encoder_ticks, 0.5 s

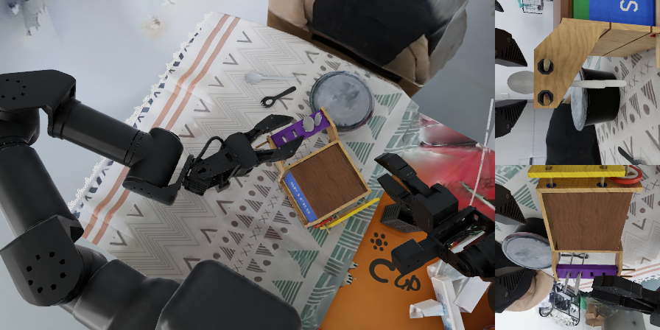R joints -88 -83 93 -118 6 -23 35, 452 -152 239, 40 65 -65, 34 55 76, 56. L joints -89 66 -116 -143 -103 3 -50, 441 57 212, 82 -51 -27, 53 85 1, 43. Camera 164 18 1035, 19 11 -98, 49 -87 0
1047,1103,3110,703,2115,1792,2449,56,1033,2794,731,422,872,2086,1474,43

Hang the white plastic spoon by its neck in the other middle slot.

1047,1103,3110,703,2115,1792,2449,57,1023,2834,725,380,865,2072,1472,45
